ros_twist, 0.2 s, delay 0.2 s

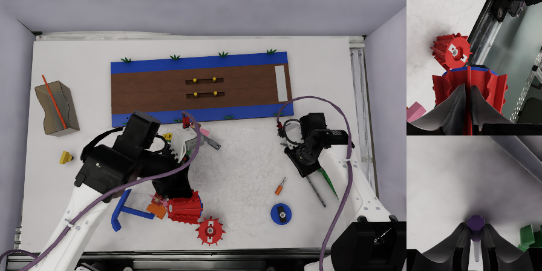R 305 -338 13, -16 -9 -98, 50 -87 0, 12. L 262 23 227, -22 -76 -61, -51 -44 74, 3. Camera 310 -6 841, 13 -1 -99, 0 -100 1

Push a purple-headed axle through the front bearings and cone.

right_twist: {linear: {x: 0.003, y: 0.000, z: 0.004}, angular: {x: 0.00, y: -0.04, z: 0.00}}
right_gripper: {position: 0.000}
left_twist: {linear: {x: 0.000, y: 0.000, z: 0.000}, angular: {x: 0.00, y: 0.00, z: 0.00}}
left_gripper: {position: 0.000}
